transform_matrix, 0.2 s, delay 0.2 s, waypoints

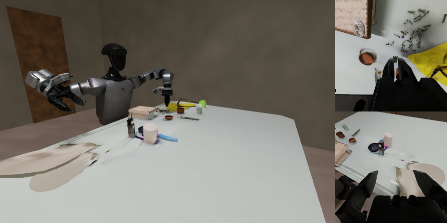R 170 -346 152, 71 39 -59, 47 -88 -2, 81. L 236 185 57, 1 -5 -100, -38 92 -5, 9. Camera 817 -668 317, -54 80 -28, 83 56 0
right matrix: 0.523 0.471 0.710 0.170 0.264 -0.882 0.390 -0.346 0.810 -0.017 -0.586 0.152; gripper: 0.081
left matrix: -0.924 -0.383 0.012 0.236 -0.383 0.923 -0.046 0.185 0.006 -0.047 -0.999 0.057; gripper: 0.009

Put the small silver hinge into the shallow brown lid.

right matrix: 0.523 0.472 0.710 0.170 0.265 -0.882 0.391 -0.345 0.810 -0.016 -0.586 0.152
left matrix: -0.885 -0.465 0.006 0.277 -0.465 0.885 -0.014 0.138 0.001 -0.015 -1.000 0.058; gripper: 0.000
